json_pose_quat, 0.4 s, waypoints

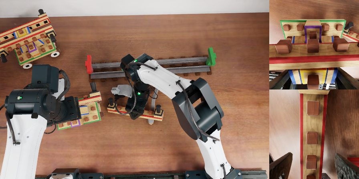R 264 25 45, -40 17 -90, 86 -28 -43, 67. L 213 243 207, 15 -3 -99, 20 -98 6, 64. Camera 31 29 898, 35 0 -94, -3 -100 -1
{"right": {"position": [0.264, 0.025, 0.045], "rotation": [0.188, -0.793, -0.568, 0.115], "gripper": 0.067}, "left": {"position": [0.213, 0.243, 0.207], "rotation": [0.025, 0.992, 0.104, 0.071], "gripper": 0.064}}

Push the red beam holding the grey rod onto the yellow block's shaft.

{"right": {"position": [0.262, 0.026, 0.045], "rotation": [0.190, -0.799, -0.559, 0.116], "gripper": 0.068}, "left": {"position": [0.213, 0.243, 0.208], "gripper": 0.023}}
